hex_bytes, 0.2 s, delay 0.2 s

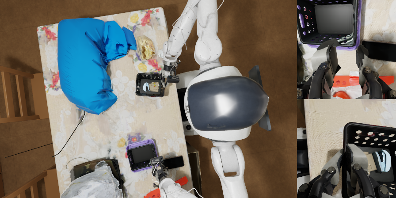R 99 1203 127, -14 49 -86, -98 -18 6, 3. L 49 1164 -360, -26 92 30, 95 19 24, 28. Camera 1348, 0 100 4, 100 0 0

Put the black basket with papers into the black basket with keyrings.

87D85B8A08238087E8FFF7C27E27BE800801800C53
